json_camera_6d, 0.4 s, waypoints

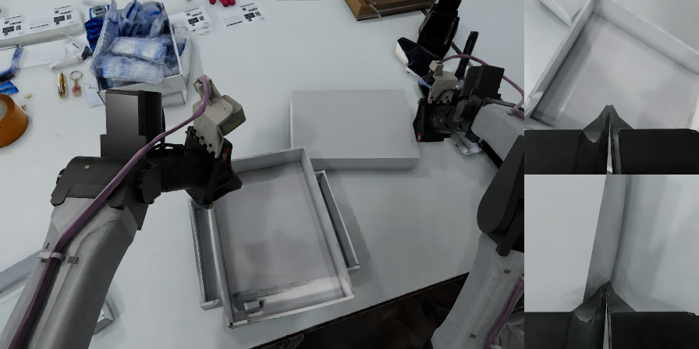R 369 -102 838, -27 -16 95, 96 -8 26, 0. L -42 12 549, 72 -9 69, 62 54 -57, 0. Camera 703, 0 -48 -88
{"right": {"position": [0.369, -0.102, 0.838], "rotation": [-0.035, -0.984, -0.173, 0.962, -0.080, 0.260], "gripper": 0.000}, "left": {"position": [-0.042, 0.012, 0.549], "rotation": [0.324, -0.834, -0.448, 0.619, 0.544, -0.566], "gripper": 0.000}}

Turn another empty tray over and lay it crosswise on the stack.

{"right": {"position": [0.329, -0.100, 0.831], "rotation": [-0.040, -0.985, -0.168, 0.962, -0.083, 0.260], "gripper": 0.000}, "left": {"position": [-0.062, -0.041, 0.578], "rotation": [0.167, -0.910, -0.380, 0.698, 0.381, -0.606], "gripper": 0.000}}
